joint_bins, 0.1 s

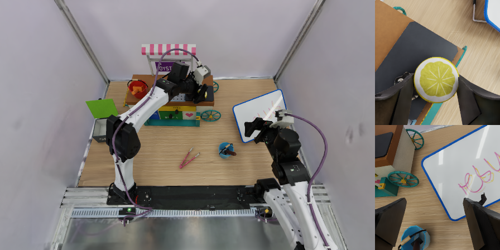R joints 7 28 32 -18 2 17, 253 -274 225, 97 7 -24, 0 -96 -27, 87. L joints -32 116 109 -29 24 16, 437 -42 219, 41 -74 -54, -87 -49 1, 58. Camera -116 13 863, 51 2 -86, -1 -100 -2

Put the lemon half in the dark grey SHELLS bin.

128 128 128 128 128 128 255 131 119 116 131 126 128 137
